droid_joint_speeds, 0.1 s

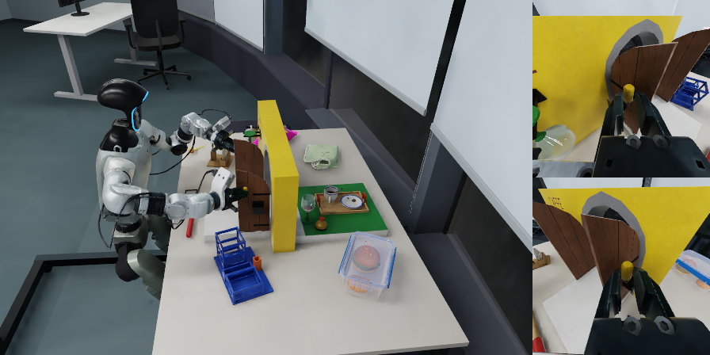R joints -78 -95 86 -3 95 -11 26, 371 -181 220, 75 62 -23, 64 -77 -1, 14. L joints -46 38 5 -30 -62 69 4, 362 67 218, 78 -59 -23, -61 -79 -1, 15. Camera 367 -1108 909, 6 82 -57, 100 -8 0

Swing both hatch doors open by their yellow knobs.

[0.01, 0.04, 0.00, 0.17, 0.02, 0.00, 0.13, 0.89, 0.05, 0.11, 0.01, 0.08, 0.09, -0.12, -0.23, 0.89]
